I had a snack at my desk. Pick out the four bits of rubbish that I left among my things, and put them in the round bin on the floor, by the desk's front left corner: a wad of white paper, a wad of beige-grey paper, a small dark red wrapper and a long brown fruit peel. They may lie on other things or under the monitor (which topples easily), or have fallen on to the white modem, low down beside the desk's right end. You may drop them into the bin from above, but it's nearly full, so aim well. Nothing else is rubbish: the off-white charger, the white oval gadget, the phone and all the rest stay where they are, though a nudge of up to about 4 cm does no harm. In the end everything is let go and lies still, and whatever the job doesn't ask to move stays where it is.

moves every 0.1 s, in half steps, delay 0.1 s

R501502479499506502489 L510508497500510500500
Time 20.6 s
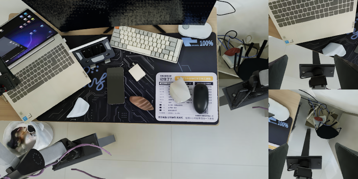C579 R588673357485587547595499532087 L377675285486589543594498534087

R503506458500510506489 L519516494500518500500
R494512419498514510494 L538528489503538499500
R481510391501516513500 L556530487508554501500
R460522370499510515500 L573538480513570500500
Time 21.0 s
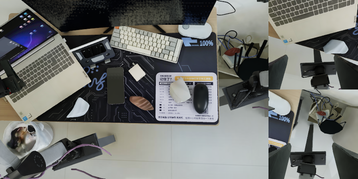C579 R588677349485589543596503528077 L379681283492591541597497526087

R444538362494504515500 L582546481515582501500
R432558366485498512500 L587554479515588499500
R430570372478494509500 L587560479517590500500
R423574384473494505500 L589564479520590499500
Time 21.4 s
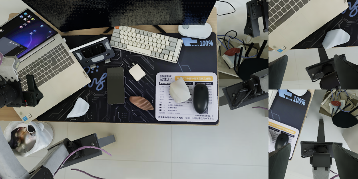C579 R577684325476590537593511534077 L391691278509590544599496489087

R422574394469496503500 L589564479520590497500
R405570405468500499500 L589560479520590497500
R389566412469502497500 L588556481522590498500
R373562423469504493500 L580552485523584496500
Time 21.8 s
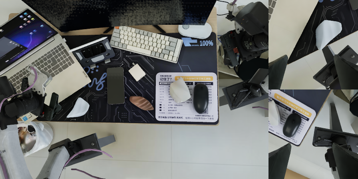C579 R562697306473595517588518544077 L404704273529587539585496447087

R365566433468506488500 L575548487523578496500
R368568443470506489500 L563552491521568495500
R374566447473504492500 L558556492521560495500
R394562457478504496500 L542560496517544495500
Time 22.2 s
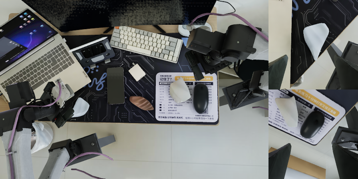C579 R540711296482598500589516544077 L414715270543585531559499419087

R404560465482502498500 L528562500513530494500
R429552474489502502500 L518552502508516495500
R447552481493500506500 L515540501507510494500
R469540486496500505500 L512518502505506493500
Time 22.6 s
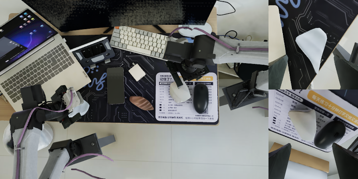C579 R527724291485599492589517541077 L417726270548583529548503412087

R490542488 L512504502504506495500
R495528490 L511496504504506495500
R495512490 L511496504504504495500
R495502492 L511496504504504495500
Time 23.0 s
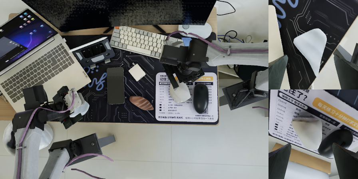C579 R525729291485598491590517541077 L418728269548583528547503412087

R494502493 L511496504504504495500
R494502493 L509496503504504495500
R494502493 L509496503504504495500
R494502493 L508496503504504495500
R496502494 L508496503504502495500
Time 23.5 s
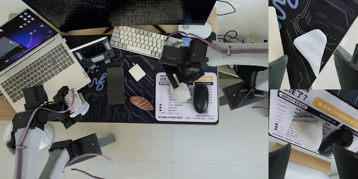C579 R525729290485598491590517541077 L418728269548583528546503411087

R496502494 L508498503504502495500
R494502493 L508498503
R494502493 L506496502
R494502493 L506496502
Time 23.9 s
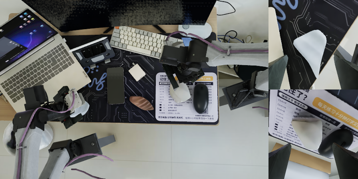C579 R525729290485598491590517541077 L418728269549583528546503411087

R494502493 L506496502
R494502493 L506496502
R498502495 L506494502
L508494503
L508496503
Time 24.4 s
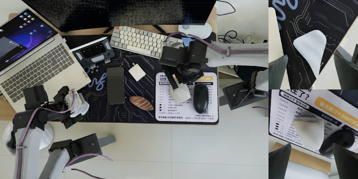C579 R524730290484598491589518541077 L418728269549582528546503411087

L506496502
L506496502
L506496502
L506496502
L506494502
L506496502
L506496502
L504496501
L504496501
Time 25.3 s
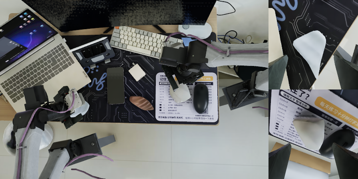C579 R524730290484598491589518541077 L419728269550582528546503411087

R496516492 L503510503
R493534485500498500500 L502526507
R494550483 L502540505501504498500
R496556488 L504548501
R498552495 L503548499
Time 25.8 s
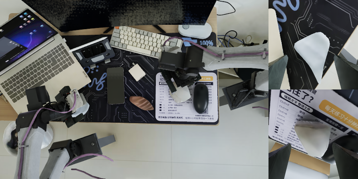C579 R522736287483598491588519543077 L418732271549582530545506411087

R497546497 L503546497
R498534499 L503540499
R498528499 L502534501
R500516500 L503526499
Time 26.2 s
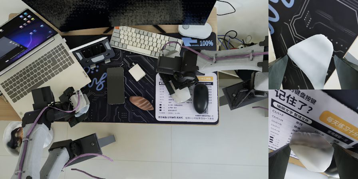C579 R521743287484598490589519542077 L418740271550582529544504410087

R500506500 L503520499
R502504501 L503512499
R502504501 L503506499
R502504501
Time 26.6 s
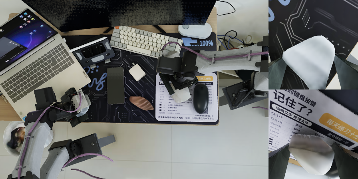C579 R521744287484598490589519542077 L418744270550582528544504410087

R502504501
R502504501
R502504501
R500504500
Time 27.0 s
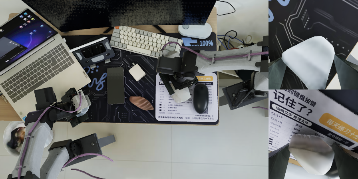C579 R521744287484598490589519542077 L419744270550582528544503410087

R502504501
R501504498
R501504498
R501504498
R501504498
R503504499
R501504498500500500495 L499500502500500500495
R501504498500500500495 L500500500500500500495
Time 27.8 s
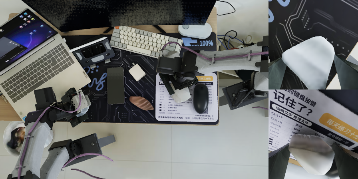C579 R521744287484598490589519542076 L419744270551581528544503410087

R503504499500500500492 L500500500500500500492
R501504498500500500492 L500498500500500500492
R500502500500500500492 L500498500500500500492
R500502500500500500492 L500498500500500500492
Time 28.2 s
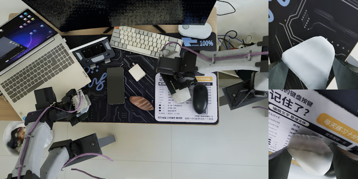C579 R522744286484598490589518542066 L419744270551581528544503410076

R500502500500500500492 L500498500500500500492
R500502500500500500492 L499498502500500500492
R500500500500500500492 L499498502500500500492
R500500500500500500492 L499498502500500500492
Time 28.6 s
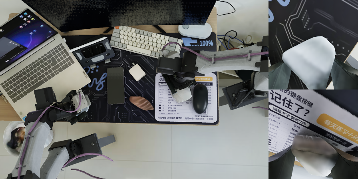C579 R521745286484598490589519542055 L419744270551581528544503410065

R500500500500500500492 L499498502500500500492
R500500500500498500492 L499498502502500501492
R502500501500498500492 L499498502502500501495
R502500501501498498492 L500498500500500500495
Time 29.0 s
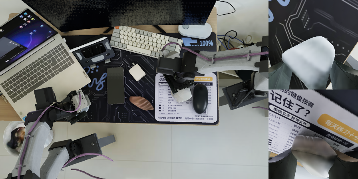C579 R521745286483598490589519541046 L419744270551581528544503410062

R503500503503498499492 L499498502502500501506
R503498503503498499495
R503498503503498499495
R503498503503498499506
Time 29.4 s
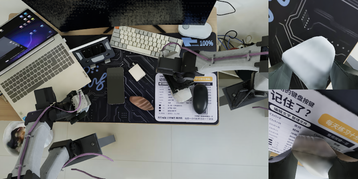C579 R521745286483598490589519541045 L419744270551581528544503410062

R503498503
R503498503
R503498503
R503498503
R500500504
R500498504
R500498504
R500498504
R500498504
R500498504
R500498504
hold
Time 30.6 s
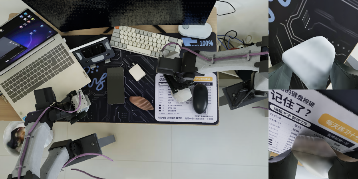C579 R521745286483598490589519541045 L419744271551581528544504410061

hold
R499498504
R499498504
hold
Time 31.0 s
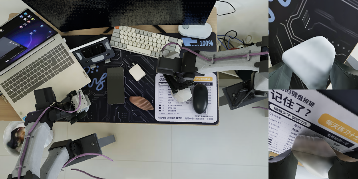C579 R521745286484598490589519542045 L419744271551581528544504410061

R499498504
hold
R499498504
hold
R499476504 L501480498
R497454503 L501460498
R489430500500496504500 L489440502499494502500
R470408493498492512500 L473426516503488503500
R454420485496478516500 L439434514502470507500
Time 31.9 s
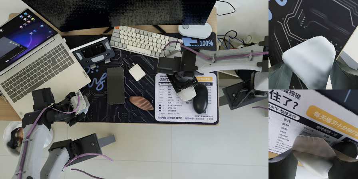C579 R525741287492599492589510544044 L418739268551582527546501411061

R448446479494464515500 L414446507498458512500
R450474473491452512500 L391460494493444514500
R452496469489444507500 L378468485490438516500
R457506467488442504500 L371476474488432515500
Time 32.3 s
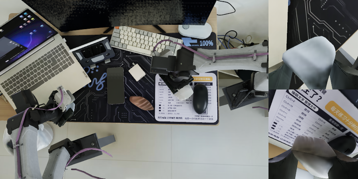C579 R520733286490599492579512560044 L405732268540584537568500426061

R456506464485442505500 L370480465486432514500
R459504466485448507500 L367484455485432512500
R461504467484452509500 L362484452485430512500
R467508467486458510500 L354488446486430510500
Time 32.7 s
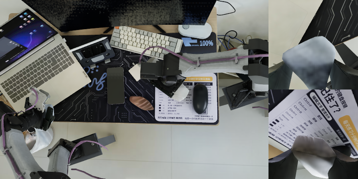C579 R515736284495599490559511580044 L383729262518588544591502459061

R468510465486462510500 L349492442488430509500
R475520469485474507500 L339500441490432509500
R475530474484486509500 L339508439493434508500
R476528478485496507500 L341522439493438506500
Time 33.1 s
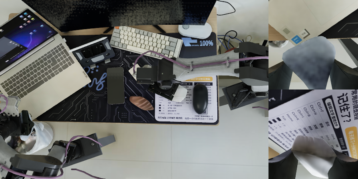C579 R514740282496599488543512589044 L358730253497590543600505497061

R489528477486498503500 L346532439494440504500
R499524478485500499500 L351550443497442501500
R502516477485502499500 L356562445498442499500
R500510477485502499500 L365580450501444498500
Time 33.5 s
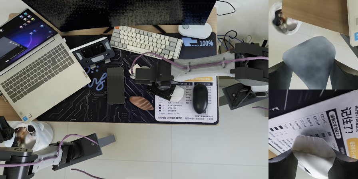C579 R512742282494599488541513590044 L332738244480590539596509528060

R498510478485502501500 L372590455501444498500
R498508478485502501533 L380602462503444497500
R498508478485502501533 L383610465505444498500
R498508476485502499520 L388618469507444498500
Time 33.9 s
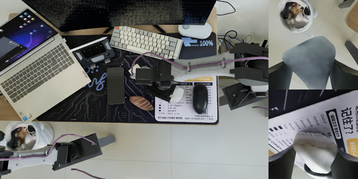C579 R512742282494599488541514590066 L310754238468589534585511552060

R498508478485504499500 L391622471506444500500
R498508478485504499500 L394626474508444503500
R498508478485502499500 L394628474507442505500
R498508478485504499500 L396630470508442507500
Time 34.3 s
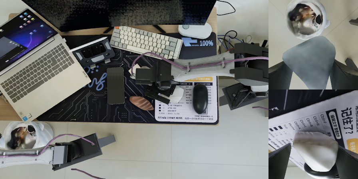C579 R512743282494599488541514590077 L291775235456585528569512571060

R498508478485504501500 L395632468509440510500
R498506478485504501500 L396632464512438515500
R498508478485504499500 L399634463513438517500
R498506478485504501500 L408638460515438518500
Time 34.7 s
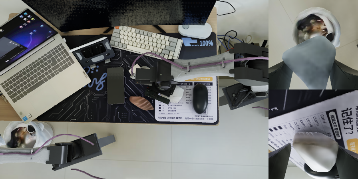C579 R512743282494599488541513590077 L272797232441579520547513587060

R498506478485504501500 L416640461515440518500
R498506478485504501500 L438628465513448516500
R498506478485504499500 L455612466512456515500
R498506478485504501500 L470588472509466512500
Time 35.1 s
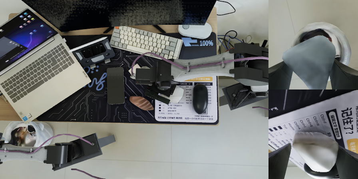C579 R512743282494599487541514590077 L259819228430570510523510597060

R499506480487504500500 L479568477505474508500
R498506482489504500500 L488550481502480505500
R497504484490504498500 L493540485501484503500
R498504482490504498500 L501528485500488500500
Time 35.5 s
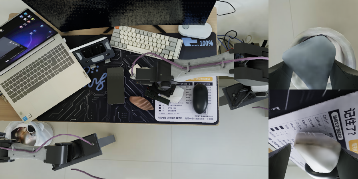C579 R512743282494599486541515590077 L255829226425566505514507599060

R498504482490504498500 L505522487500490500500
R497504484490504498500 L507516488498492499500
R497504484490504498500 L504516489498492499500
R497504484489504500500 L507516488499492497500
R498504482489504500500 L505516487498492499500
R498504482490504498500 L504516489498492499500
R497504484490504498500 L507516488499492497500
R497504484489504500500 L507516488499492497506
R497504484489504500500 L507516488499492497500
